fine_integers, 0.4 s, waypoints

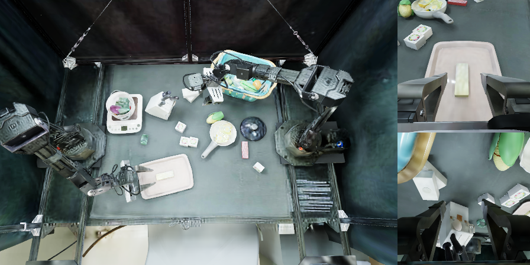R 178 -54 109, -12 46 -88, -97 -25 0, 51. L -145 150 76, 21 -86 -46, -97 -24 0, 44. Camera -271 -30 1015, 31 -1 -95, -1 -100 0
17777,-5370,10850,-22033,17133,5532,5093,-14515,15027,7637,17601,-13862,10798,4389

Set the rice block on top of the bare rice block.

17256,-5292,11378,-21962,17012,5616,5130,-14318,15232,7626,17578,-13908,10853,4446
